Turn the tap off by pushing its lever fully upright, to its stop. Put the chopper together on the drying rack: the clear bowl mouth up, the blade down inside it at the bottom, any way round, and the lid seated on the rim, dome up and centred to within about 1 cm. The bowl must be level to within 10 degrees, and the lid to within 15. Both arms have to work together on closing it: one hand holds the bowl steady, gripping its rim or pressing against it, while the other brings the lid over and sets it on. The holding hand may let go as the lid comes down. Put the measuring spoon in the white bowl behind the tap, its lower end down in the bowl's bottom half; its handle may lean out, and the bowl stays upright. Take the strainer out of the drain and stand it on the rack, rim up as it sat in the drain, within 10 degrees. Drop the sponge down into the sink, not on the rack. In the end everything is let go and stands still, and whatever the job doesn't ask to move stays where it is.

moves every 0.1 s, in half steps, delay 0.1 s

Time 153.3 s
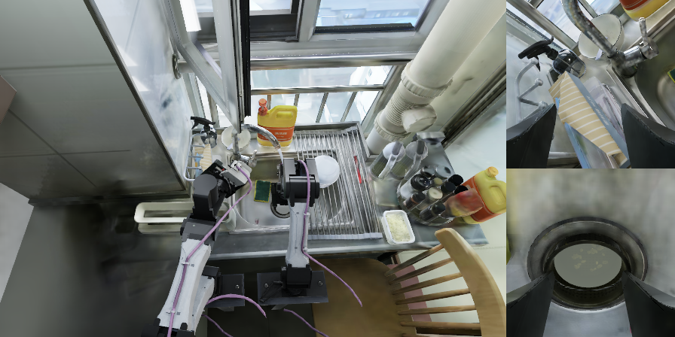C561 R535791368499596528600499505063 L478689355524527593575556464060

R500496500502500500512
R500500498500500500512
R500498500500500500512
R499498504502500500512
R499498504502500500512
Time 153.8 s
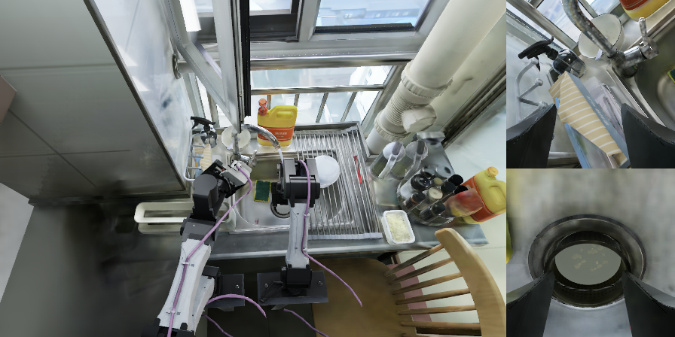C561 R535790367499596528600499505063 L478689355524527593575556464060

R500500502502500500512
R500500502500500500512
R500500500500500500512
R500490502500500500512
R500480502500500500512
R498472502500500500512
R498472500500500500512
R497470497500500500512
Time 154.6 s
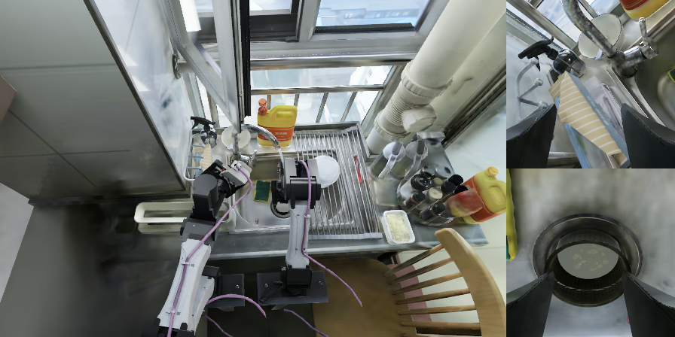C561 R535787368499596529600499505063 L478689355524527593575556464060

R495466497498502500512
R486464497498502500512
R478464499500502500512
R464460498500500500512
R454454494498502500512
